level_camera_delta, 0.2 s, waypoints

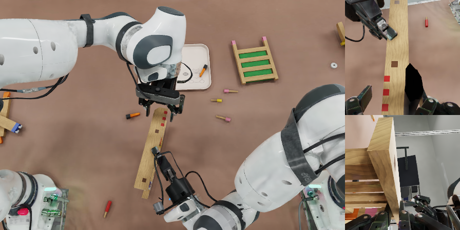R -73 851 191, -53 -2 85, 3 -100 -1, 13. L -63 840 307, -14 87 -48, -97 -3 23, 72. Camera 1034, -2 94 35, 100 2 0

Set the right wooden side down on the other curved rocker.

R500500500500500500488 L497507492500501500501
